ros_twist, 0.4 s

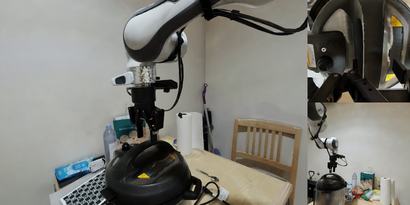R 590 226 350, -2 0 -100, -99 -17 2, 60. Camera 201 468 535, 81 -57 -16, -58 -81 -5

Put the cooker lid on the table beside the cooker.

twist: {linear: {x: 0.000, y: 0.000, z: -0.042}, angular: {x: 0.00, y: 0.00, z: 0.00}}
gripper: {position: 0.060}
